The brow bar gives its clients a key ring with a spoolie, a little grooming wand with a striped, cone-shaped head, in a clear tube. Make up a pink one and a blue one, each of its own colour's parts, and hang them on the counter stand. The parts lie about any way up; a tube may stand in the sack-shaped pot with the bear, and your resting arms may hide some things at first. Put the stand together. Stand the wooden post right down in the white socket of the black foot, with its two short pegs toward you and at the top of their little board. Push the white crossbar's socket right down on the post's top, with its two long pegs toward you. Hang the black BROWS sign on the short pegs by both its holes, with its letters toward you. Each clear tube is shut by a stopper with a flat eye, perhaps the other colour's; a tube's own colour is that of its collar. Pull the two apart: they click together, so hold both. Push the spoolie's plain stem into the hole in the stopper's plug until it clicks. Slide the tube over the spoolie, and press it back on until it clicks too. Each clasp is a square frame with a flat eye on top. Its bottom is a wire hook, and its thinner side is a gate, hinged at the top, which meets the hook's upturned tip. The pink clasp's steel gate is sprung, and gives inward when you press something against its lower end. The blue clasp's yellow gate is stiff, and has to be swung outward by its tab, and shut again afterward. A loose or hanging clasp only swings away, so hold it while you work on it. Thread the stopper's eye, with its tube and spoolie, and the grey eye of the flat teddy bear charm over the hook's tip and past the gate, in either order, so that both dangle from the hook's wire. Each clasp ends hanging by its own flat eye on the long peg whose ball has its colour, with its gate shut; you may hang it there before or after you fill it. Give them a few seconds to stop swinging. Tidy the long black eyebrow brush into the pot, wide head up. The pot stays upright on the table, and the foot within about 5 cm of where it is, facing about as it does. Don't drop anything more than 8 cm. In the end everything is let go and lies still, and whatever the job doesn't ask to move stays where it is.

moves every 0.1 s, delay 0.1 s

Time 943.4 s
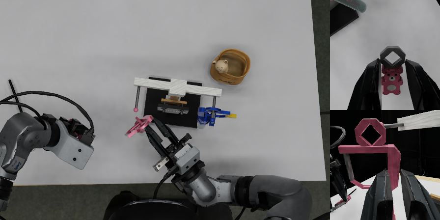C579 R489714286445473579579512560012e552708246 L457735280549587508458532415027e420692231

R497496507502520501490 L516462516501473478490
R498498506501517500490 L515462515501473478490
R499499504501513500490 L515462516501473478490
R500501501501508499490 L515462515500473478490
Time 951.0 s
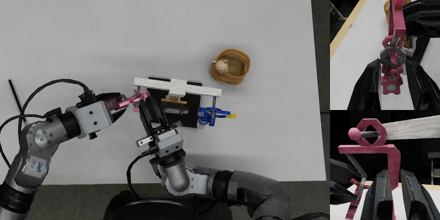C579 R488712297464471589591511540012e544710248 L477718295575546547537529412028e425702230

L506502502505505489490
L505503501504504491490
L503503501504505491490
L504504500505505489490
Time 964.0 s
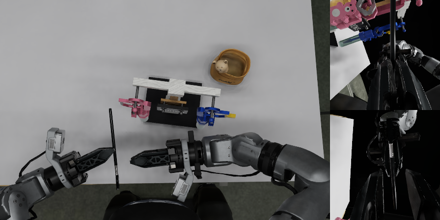C579 R480719264401506488497403476024e562692255 L473718271590494543507404472005e435711212

R498495505503501500500
R499495505
R499495505
R499495506
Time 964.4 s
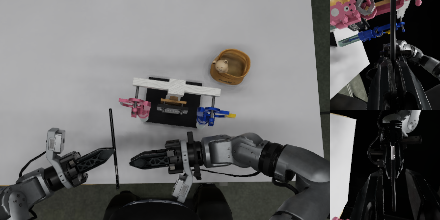C579 R480719264401506489497403475024e562692255 L473718271590493543506404472005e435711212

R499496505
R499498503
R500499502
hold
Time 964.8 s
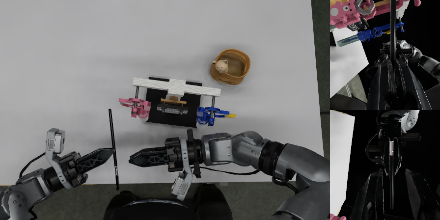C579 R480718265401506489497403474024e562692255 L473718271590493543506404472005e435710211

hold
hold
R493501500
R488502500
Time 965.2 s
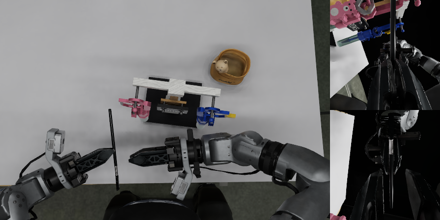C579 R480718265401506489497403474024e562692256 L473718271590493543506404472005e435710211

R485502499
R488502499
R492502499
R493502499
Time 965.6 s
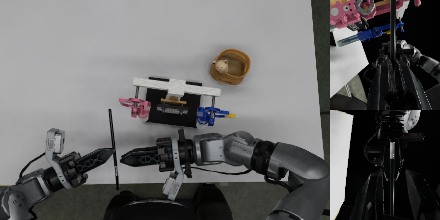C579 R475718265401505490497403474024e559694257 L473718271590493543506404472005e435710211

R493502499
R491502498
R491502498
R494502497
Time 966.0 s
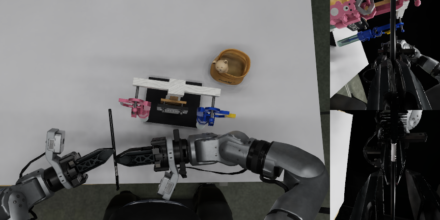C579 R472719265401505490497404474024e558695257 L473718271590493543506404472005e435710211

R497501498
R499501498
R499501498500500500475
R499501498500500500475
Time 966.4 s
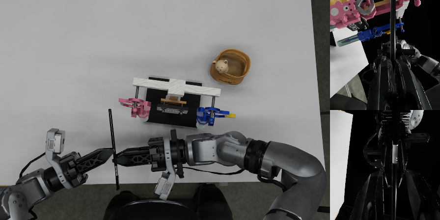C579 R472719266401506490497404474012e557695257 L473718271590493543506404472005e435710211

R499501497500499500488
R499501497
R499501497
R499501497
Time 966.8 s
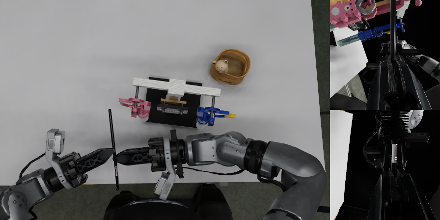C579 R472719266401506490497404474004e557695257 L473718270590493543506404473005e435710211

R500501498
R500501498
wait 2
L501500501500500500514
R500500500 L501501501500500500512
L501501501500500500509
R501498504 L500502500
R501498504 L491503496
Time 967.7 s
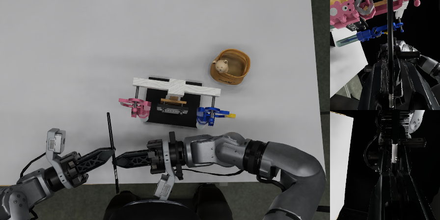C579 R472720264401506488497403474004e557695257 L473717271590492543505404472015e434710211

R501498504 L482504492
R501492497500503501496 L474506489
R502486490499504501496 L472505489
R509464488495500499496 L481504493
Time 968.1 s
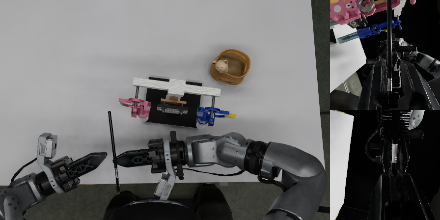C579 R472718264401507491496404474004e559692257 L467718267590492542504404472016e432708210

R516447489491494497496 L490504497
R527439496481495495496 L496503500
R531440498472498496496 L497503500
R536445509468505500496 L497503500
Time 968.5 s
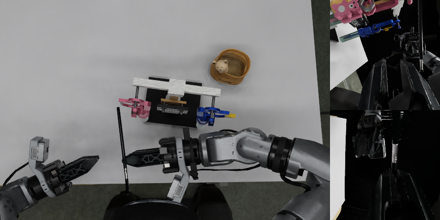C579 R481700265401512489489401489004e567680255 L465718266590491542504404471016e431706209

R537446516468510505496 L497503500
R537453528480517514496 L497503500
R535457538492521521496 L498503500
R531465544502525525496
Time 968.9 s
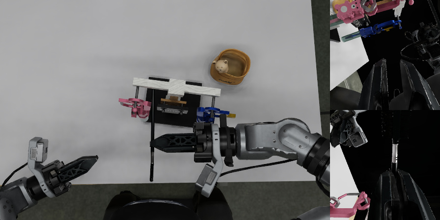C579 R494684273400498505503401515004e574669248 L464719266590493543505404472016e431706209

R530470545506527525496
R532473545502529523496
R534474544496529521496
R533476538483526519496
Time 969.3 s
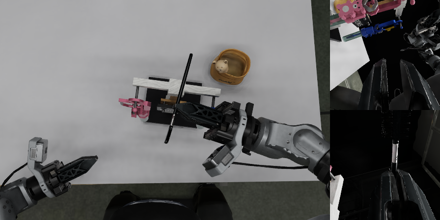C579 R504674288411471536534406507004e577668243 L464719266590493543506404473016e431706209

R531479532475523517496
R529486530469519516496
R527492530467517515496
R525502540469516517496
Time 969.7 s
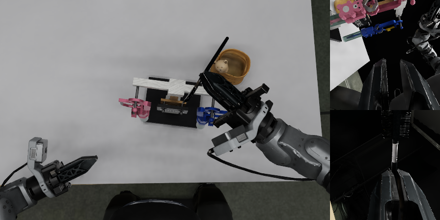C579 R514668298429473565554420525004e578665241 L464719266590493543506404472016e431706209

R526509549471517518496
R523521558477517518496
R525528564481518516496
R525534563483516516496
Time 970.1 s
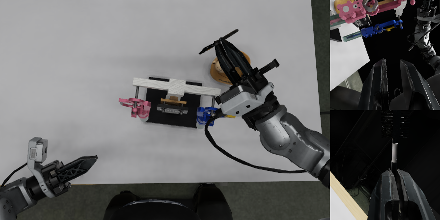C579 R520673316448481583575444535004e575669245 L464719266590493543506404472016e431706209

R529536562483516516496
R535537550481514519496
R538536541478512522496
R541535524478511526496
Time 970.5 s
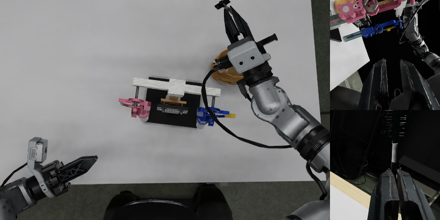C579 R529688333464495593590470533004e571678252 L464719266590493543506404472016e431706209

R540536513478510529496
R537536502481511531496
R533534497483513532496
R531535492486514532496
